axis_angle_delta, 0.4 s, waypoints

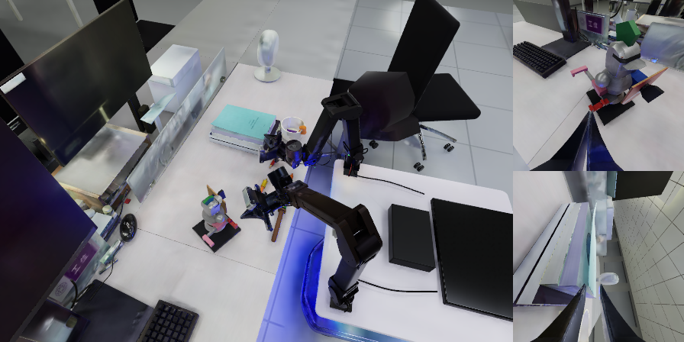R 386 -254 116, 80 -60 -5, 0 -8 100, 20. L 365 168 157, 76 42 -49, 48 -88 0, 0. Camera 201 627 1023, 16 -60 -79, -97 -26 0

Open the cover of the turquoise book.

right position: 1.1 -0.6 -0.1; rotation: -0.13 0.29 0.95 0.5; gripper: 1.9
left position: 0.0 0.0 0.0
